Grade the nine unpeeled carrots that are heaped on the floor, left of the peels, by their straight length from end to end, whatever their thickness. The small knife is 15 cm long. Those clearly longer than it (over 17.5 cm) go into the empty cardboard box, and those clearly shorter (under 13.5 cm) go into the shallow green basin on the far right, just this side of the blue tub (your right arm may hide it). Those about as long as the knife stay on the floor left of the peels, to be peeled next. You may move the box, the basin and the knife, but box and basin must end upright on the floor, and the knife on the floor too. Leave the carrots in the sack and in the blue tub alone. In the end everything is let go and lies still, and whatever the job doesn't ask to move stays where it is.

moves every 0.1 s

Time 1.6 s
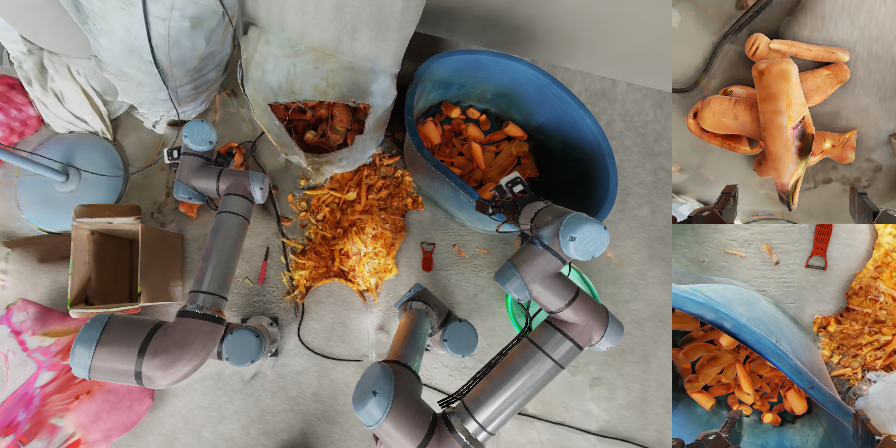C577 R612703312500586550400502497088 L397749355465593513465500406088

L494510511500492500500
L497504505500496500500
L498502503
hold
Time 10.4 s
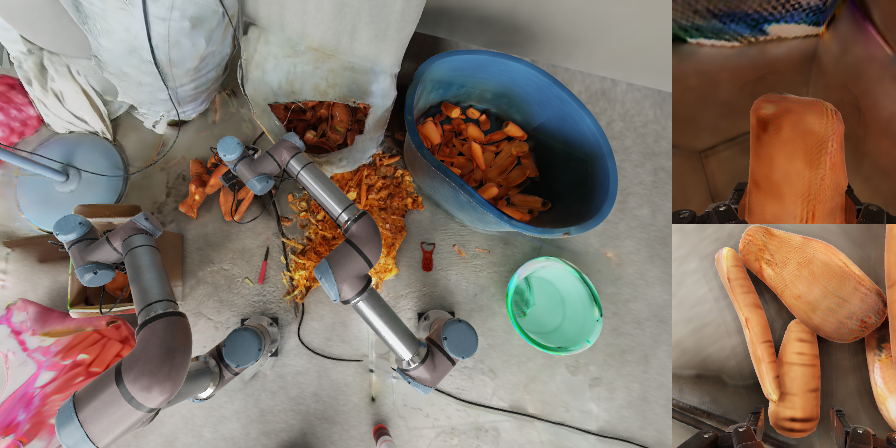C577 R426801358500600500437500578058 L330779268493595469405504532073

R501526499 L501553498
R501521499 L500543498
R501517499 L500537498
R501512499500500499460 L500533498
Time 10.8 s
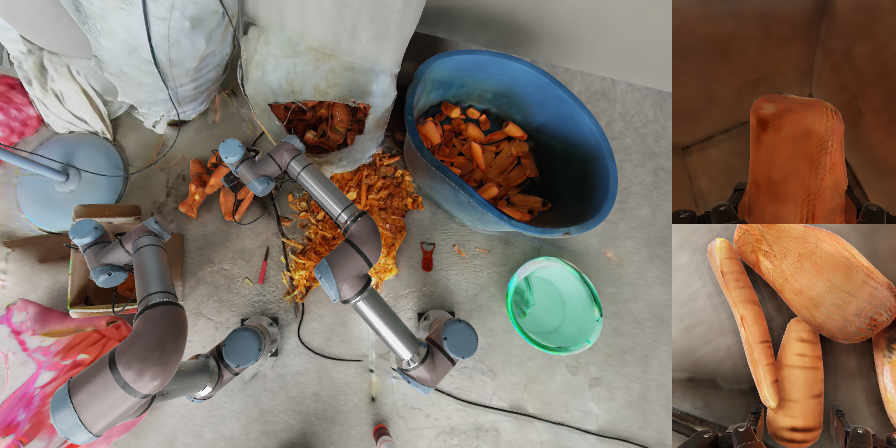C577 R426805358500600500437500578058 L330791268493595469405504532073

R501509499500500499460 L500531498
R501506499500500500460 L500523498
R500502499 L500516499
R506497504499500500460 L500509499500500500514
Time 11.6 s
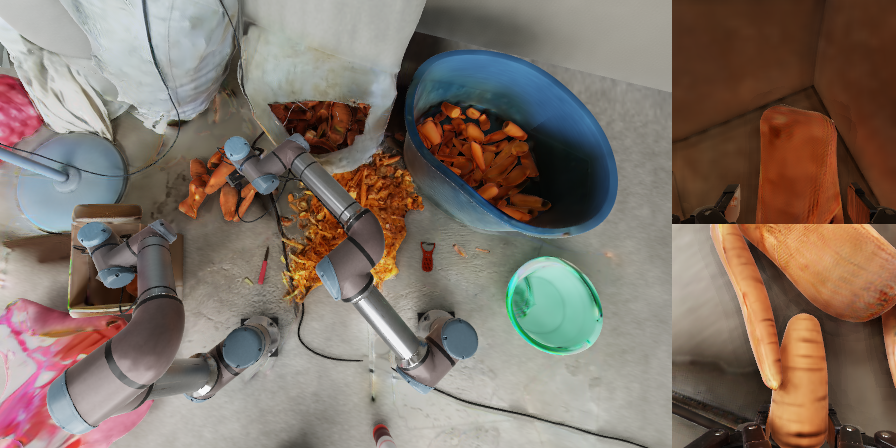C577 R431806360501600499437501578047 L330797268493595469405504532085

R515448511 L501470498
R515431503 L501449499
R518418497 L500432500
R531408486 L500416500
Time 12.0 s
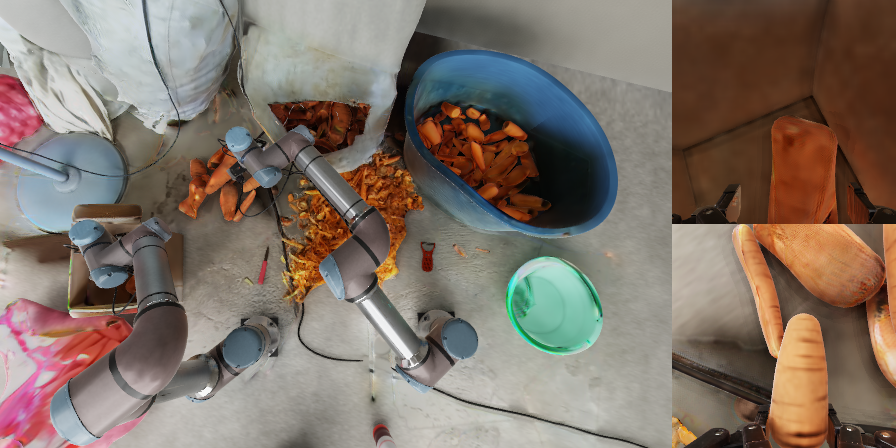C577 R435793362501600499437501578047 L330787267493595469405504532085

R544403477 L500404500
R561409467 L500395500
R573415460 L500390500
R585427453 L500388499
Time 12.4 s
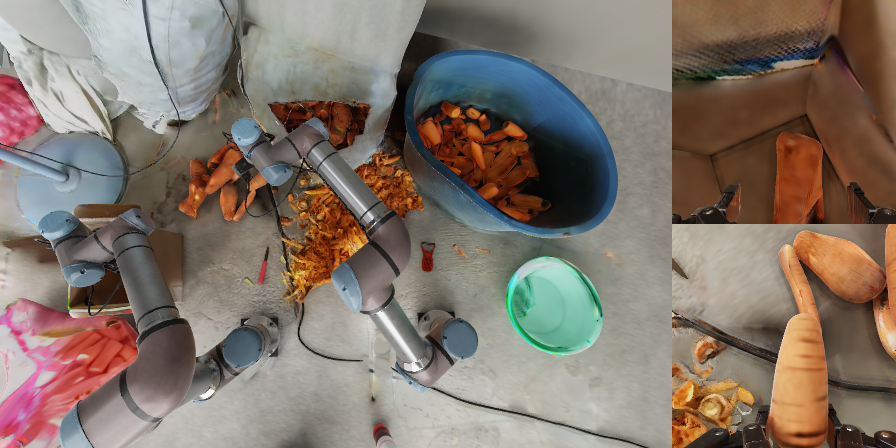C577 R448772355501600499437501578046 L330764268493595469405504532085

R593438448 L501388499
R597448445 L501399499
R600455444 L501409499
R591463448 L501435499
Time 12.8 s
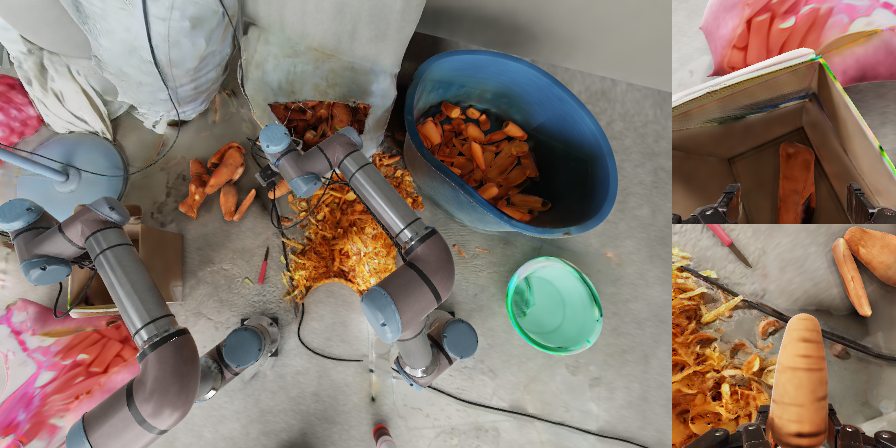C577 R471760343500600499437501578046 L330740268493595469405504532085

R583468453 L501457499
R559476466 L501475499
R538483478 L501487499
R521488488 L500493499
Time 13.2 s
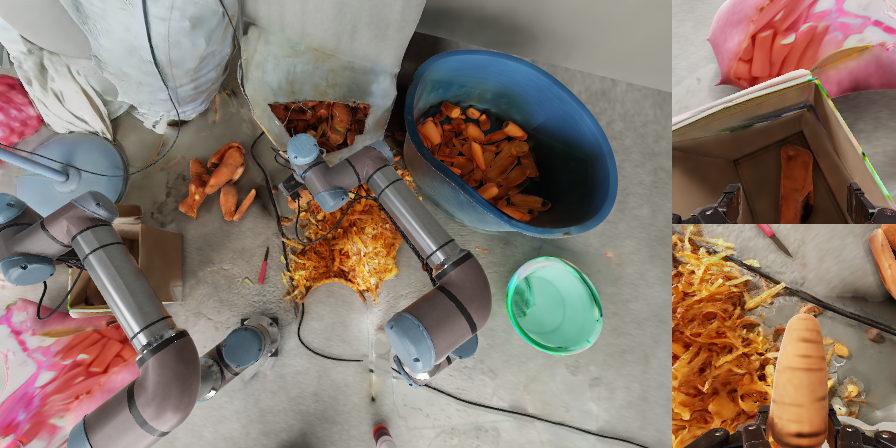C577 R486755334500600499437501578046 L330731267493595469405504532085

R510492494
R505493497 L500502500
R502494499 L500504500
R500496500 L500505500
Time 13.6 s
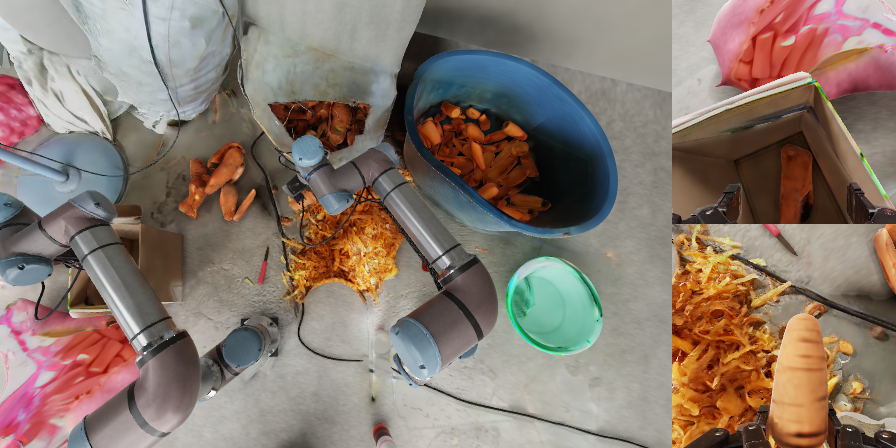C577 R489753332500600499437500578046 L330730267493595469405504532085

R499498500 L500505500
L500504500
R498501501 L500502500
R498501501
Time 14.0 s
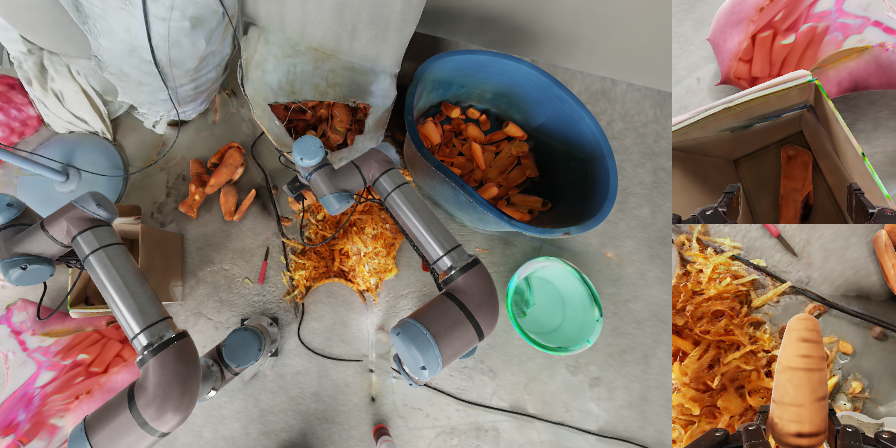C577 R489752332500600500437500578046 L330731267493595469405504532085

R498501501
R498502501
R499503500
R500503500
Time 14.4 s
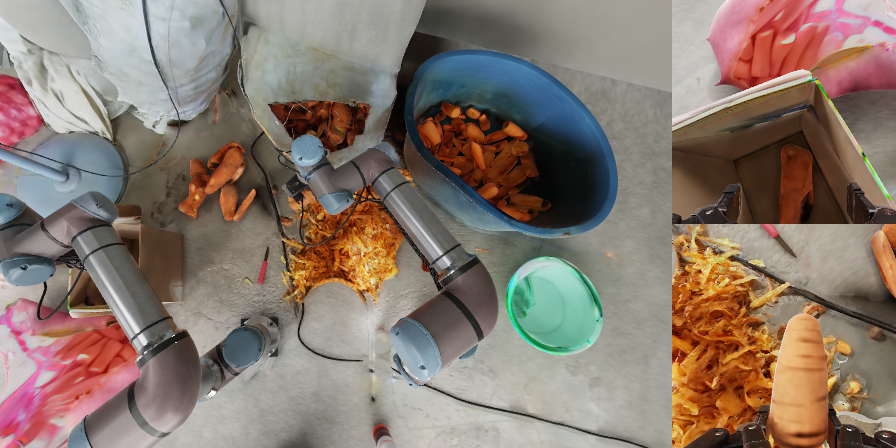C577 R488752333500600500437500578046 L330731267493595469405504532085

hold
hold
hold
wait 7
R517494491500505500490 L510500515501501500500
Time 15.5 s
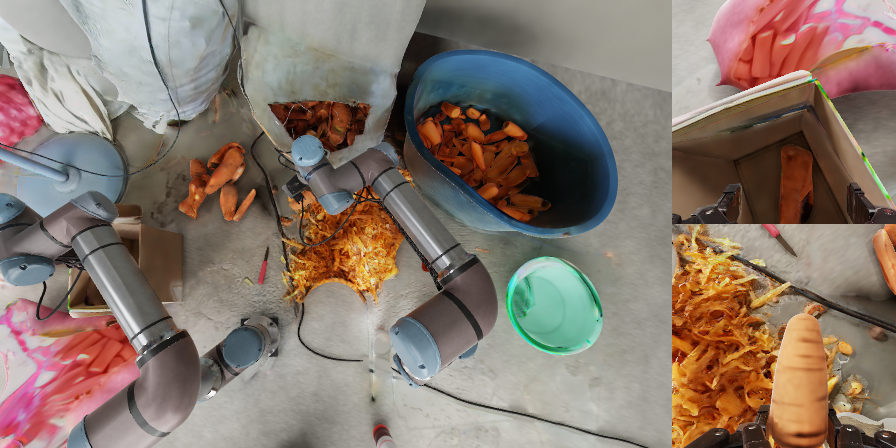C577 R488753333500600499437501578046 L330731267493595469405504532085

R533489482500509500490 L521499530502502499500
R558482470501515500490 L536499552504503499500
R577477461501520500490 L548498569505504498500
R591474455501524500490 L556497581506504498500
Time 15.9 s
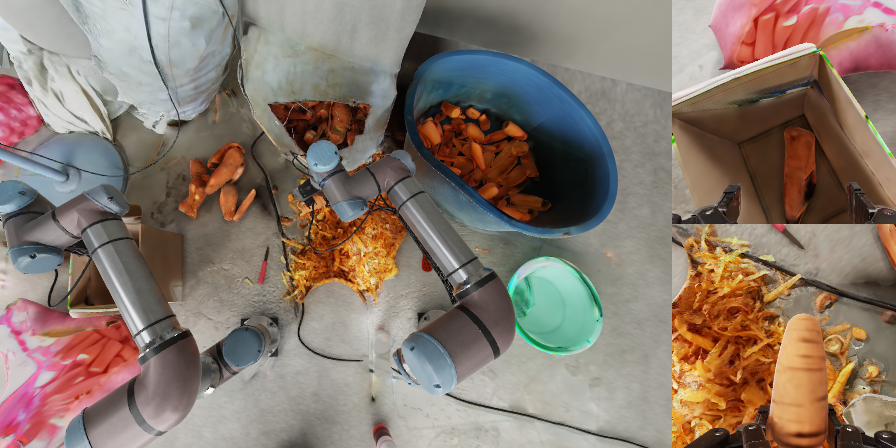C577 R500749327500600500446500584046 L337731278493596472406504535085

R599473452500526500490 L562497588507505497500
R604473451500526500490 L564497592507505497500
R606473451500525500490 L566496594507505497500
R607473453500524500490 L567496595507505497500
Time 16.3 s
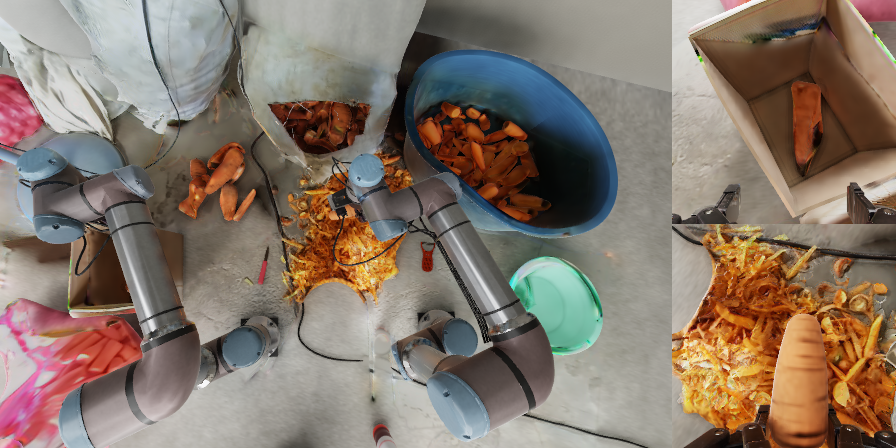C577 R525743315500600500465500594046 L352730300494597477408504539085

R608473454500523500490 L567496595507505498500
R609474457500522500490 L567499595507505498500
R610474458500521500490 L567501595507505498500
R610474460500521500490 L567509594508505497500
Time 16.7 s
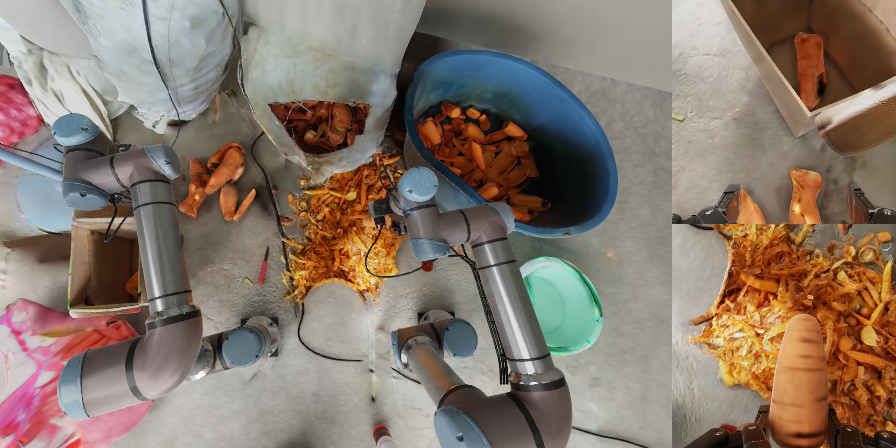C577 R552736305500600500483500599046 L368730323495598483410503543085

R611474460500521500490 L566516594508505497500
R611474461500521500490 L565528591508506497500
R610474461500521500490 L563537589508506497500
R610474461500522500490 L560548585508506497495
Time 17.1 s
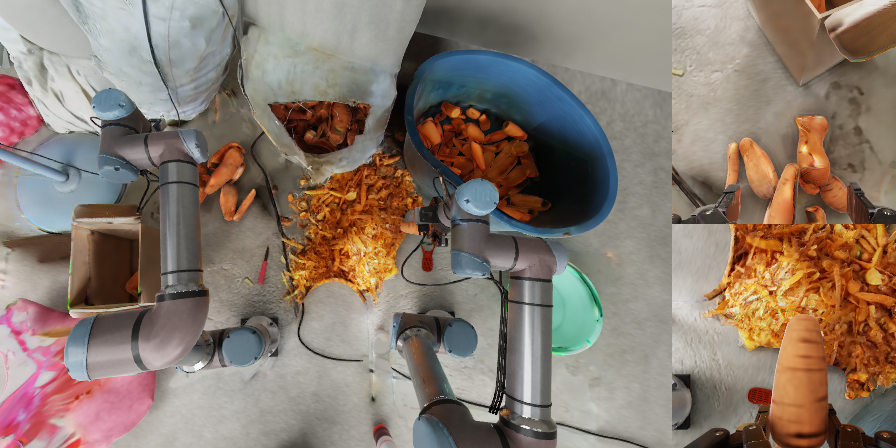C577 R579729296500600500501500600046 L383736345497599490412502547085

R610475461500522500490 L558556582507505497495
R611478460500522500490 L555559578507505497495
R611481459500522500490 L553561574507505498490
R611486458500522500490 L545554562506504498500
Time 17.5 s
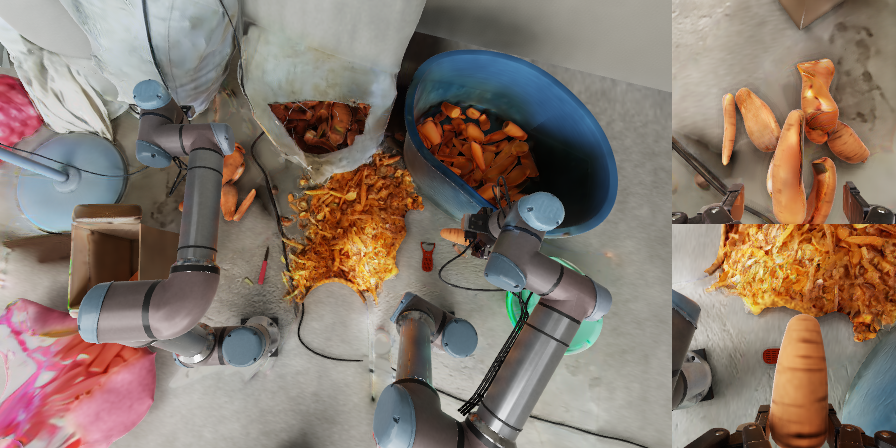C577 R606724287500600500519500598046 L396749364499600496414501551080

R611490457500523500490 L538547552505503498500
R611497456500525500490 L526533535503502499500
R611502454500527500490 L517521521502501499504
R610510453500528499490 L509511512501501500505
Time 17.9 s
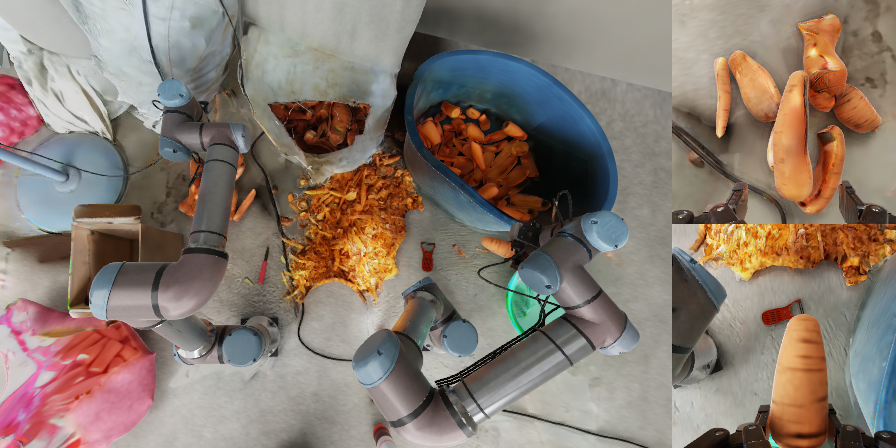C577 R633723277500600500539500592046 L403758374500600500415500553075

R610516452500529499490 L505505506500501500505
R609523451500530500490 L503503503500500500505
R608528450500530500490 L502501502
R605536450500531500490
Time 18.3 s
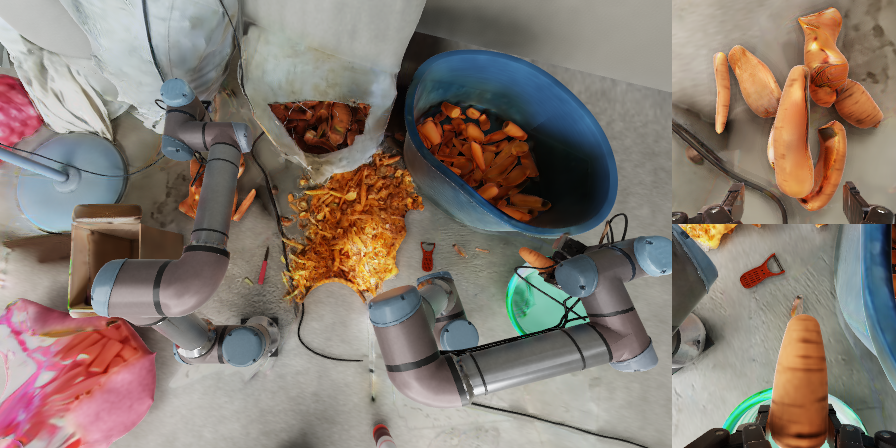C577 R660728266501600500560500580046 L404759375500600500415500553079

R603542451500532500490
R593555455500529501490
R584566459500526501490
R568578467500518501490
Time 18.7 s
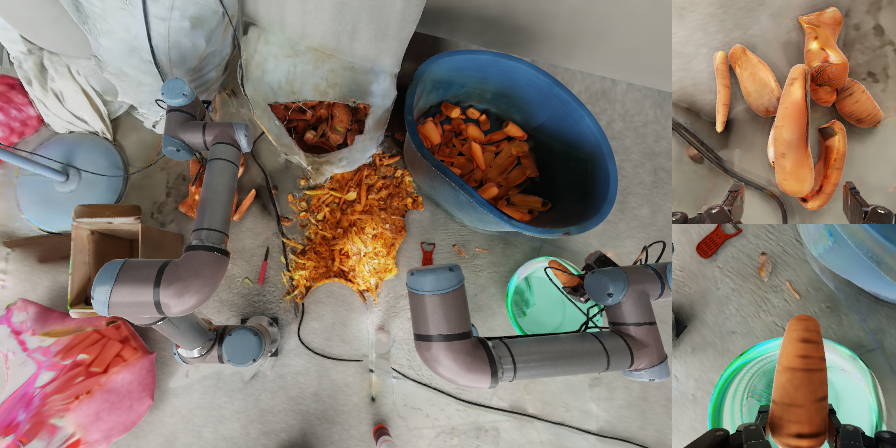C577 R683740255501600500578500563046 L405759375500600500415500553079

R555587473500512500490
R540594480500506500490
R529599486500503500490
R521602490
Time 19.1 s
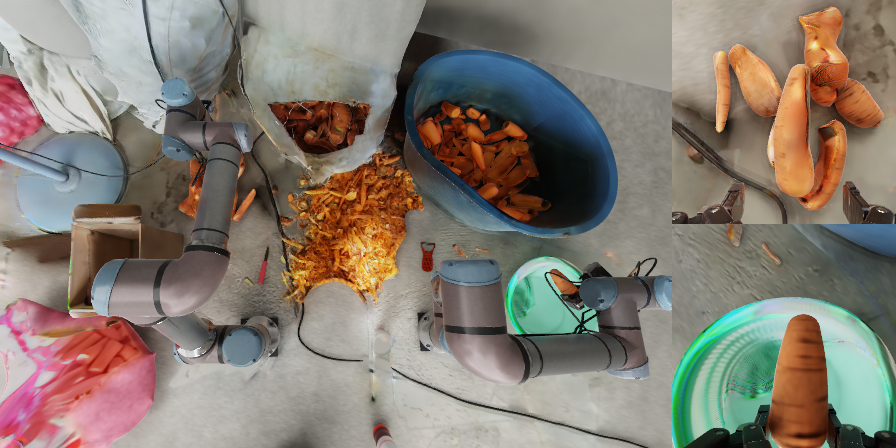C577 R694761250501600500582500557046 L405759375500600500415500553079

R516604492
R512599494
R510593494
R506577496
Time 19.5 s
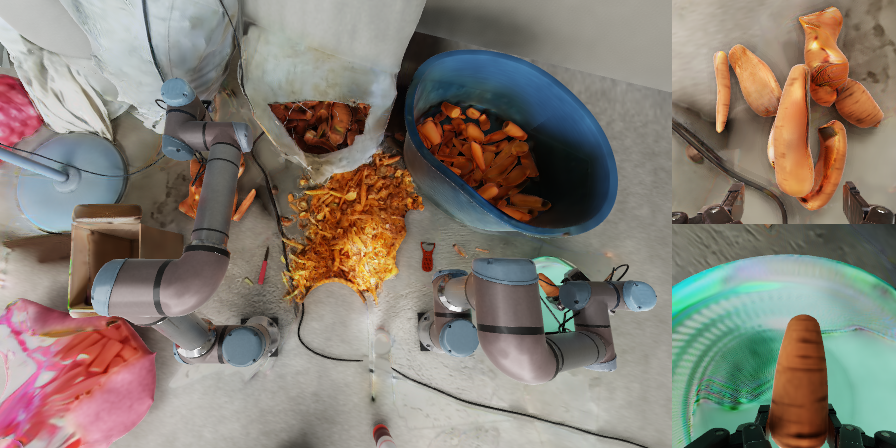C577 R698785248501600500583500556046 L405759375500600500415500553079

R504563497
R502551498
R500542499
R500530500
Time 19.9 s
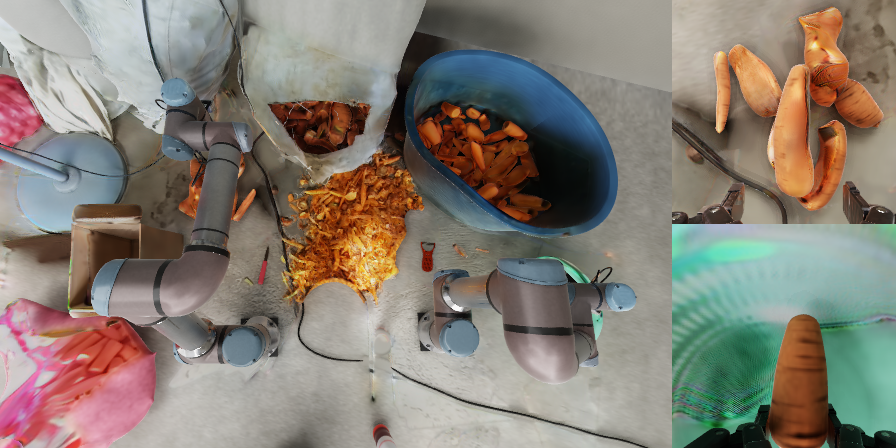C577 R699798247501600500583500556046 L404759375500600500415500553079

R499519500
R500511500
R500506500
R500503500
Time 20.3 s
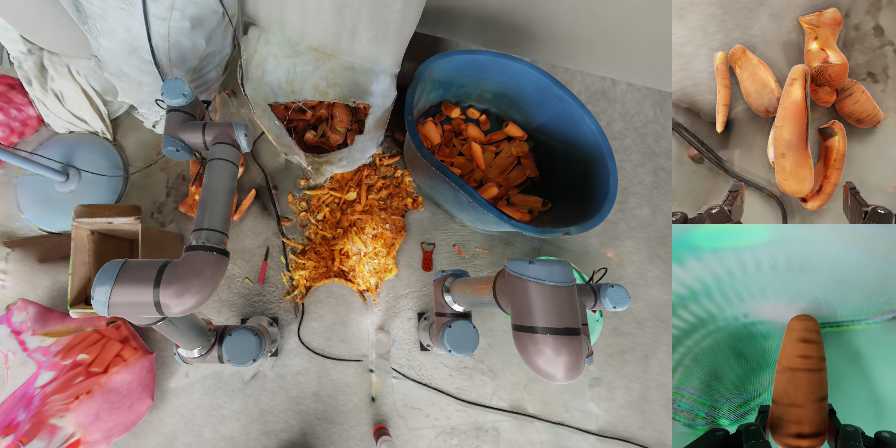C577 R699802247501600500583500556046 L404759375500600500415500553079

R500502500
hold
hold
hold
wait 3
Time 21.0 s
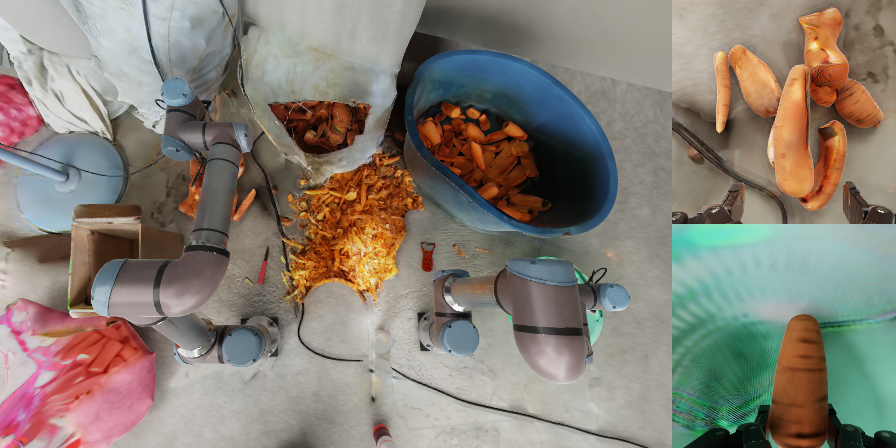C577 R699802247500600500583500556046 L404759375500600500415500553079

R500500500500500500514 L496517495
R500500500500500500514 L492533490500501499500
R500477500500500500514 L488552486500502499492
R499455501500500500514 L486565484500502499492
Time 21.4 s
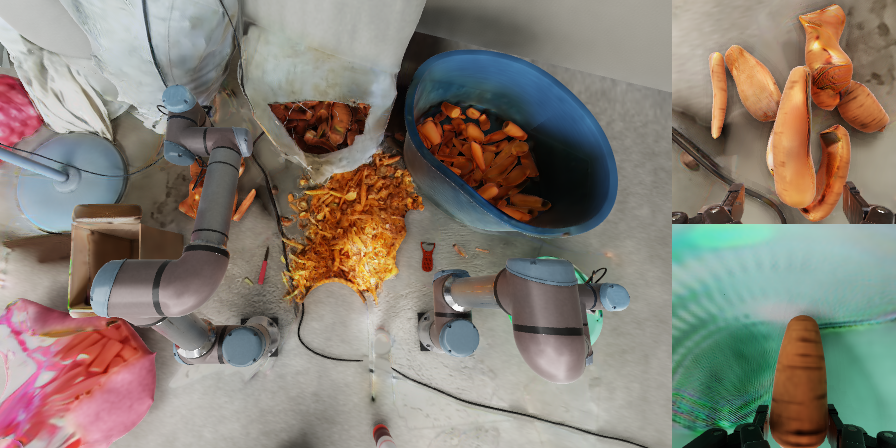C577 R698801247500600500583500556055 L403765373500600500415500553079

R497423502500496499511 L489567487500502500492
R494400504500493498500 L491567490
R489382506501488497500 L495557493
R486371507501486496500 L497547496
